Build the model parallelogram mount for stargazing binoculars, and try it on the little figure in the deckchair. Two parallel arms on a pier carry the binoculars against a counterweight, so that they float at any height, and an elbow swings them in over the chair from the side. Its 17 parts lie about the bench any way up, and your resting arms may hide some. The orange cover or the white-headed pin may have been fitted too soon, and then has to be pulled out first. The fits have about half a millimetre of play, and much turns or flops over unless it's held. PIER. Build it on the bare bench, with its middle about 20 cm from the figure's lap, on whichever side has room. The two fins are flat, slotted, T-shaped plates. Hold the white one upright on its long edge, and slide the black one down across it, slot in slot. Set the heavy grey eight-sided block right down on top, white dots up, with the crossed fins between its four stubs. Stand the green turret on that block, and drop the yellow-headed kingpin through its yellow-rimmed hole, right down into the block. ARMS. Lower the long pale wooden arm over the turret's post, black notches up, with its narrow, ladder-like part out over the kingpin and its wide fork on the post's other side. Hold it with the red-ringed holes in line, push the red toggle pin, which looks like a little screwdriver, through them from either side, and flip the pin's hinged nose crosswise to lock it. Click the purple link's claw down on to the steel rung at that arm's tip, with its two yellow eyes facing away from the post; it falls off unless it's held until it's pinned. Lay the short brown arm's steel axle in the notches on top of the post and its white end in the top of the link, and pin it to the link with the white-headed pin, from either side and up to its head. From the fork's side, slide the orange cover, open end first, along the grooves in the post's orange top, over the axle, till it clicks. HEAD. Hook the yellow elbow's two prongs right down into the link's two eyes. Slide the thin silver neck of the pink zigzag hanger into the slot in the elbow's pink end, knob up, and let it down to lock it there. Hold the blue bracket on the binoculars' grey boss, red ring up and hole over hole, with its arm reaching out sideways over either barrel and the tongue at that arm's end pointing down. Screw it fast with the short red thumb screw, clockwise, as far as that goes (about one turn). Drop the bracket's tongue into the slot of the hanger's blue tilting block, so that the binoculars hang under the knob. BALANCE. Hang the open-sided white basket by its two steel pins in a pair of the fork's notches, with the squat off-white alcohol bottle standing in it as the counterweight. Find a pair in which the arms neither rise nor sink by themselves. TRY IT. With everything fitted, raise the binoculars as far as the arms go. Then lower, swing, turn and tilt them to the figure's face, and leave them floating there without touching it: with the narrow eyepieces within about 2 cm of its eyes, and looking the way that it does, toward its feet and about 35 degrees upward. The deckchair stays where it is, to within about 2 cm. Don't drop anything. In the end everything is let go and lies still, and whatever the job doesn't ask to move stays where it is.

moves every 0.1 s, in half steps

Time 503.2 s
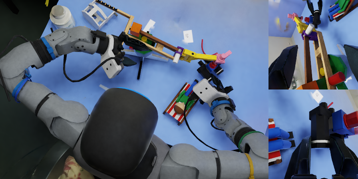C577 R559738315489553584566441546024e573676251 L505703321587549490451581467064e427676303

R496506501
R498506501
R498506501
R498506501
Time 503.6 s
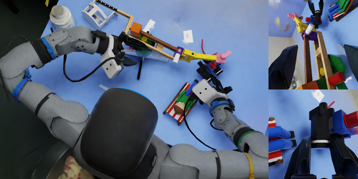C577 R559739315489553584566441546024e573677251 L505703321587549490451581467064e427676303

R496504501
hold
hold
hold
hold
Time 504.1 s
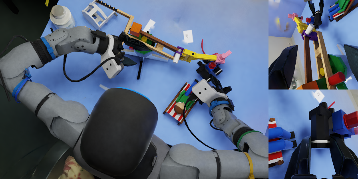C577 R559739315489553584566440546024e573678251 L505703321587549490451581467064e427676303

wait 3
R503502501
R504504501
R507506502
R505506502
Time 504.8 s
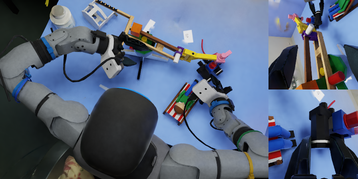C577 R560740316490553584566440546024e572678251 L505703321587549490451581467064e427676303

R503504503
R505504502
R505504502
R505506502
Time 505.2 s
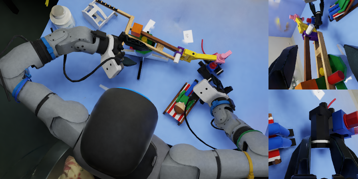C577 R560741316490553584566440546024e572679252 L505703321587549490451581467064e427676303

R503506503
R503506503
R503504503
R501504502
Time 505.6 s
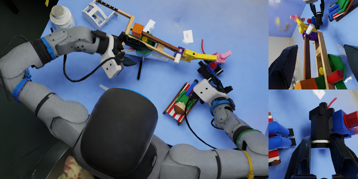C577 R561742316489553584566440546024e572680252 L505703321587549490451581467064e427676303

R501506502
R500506500
hold
hold
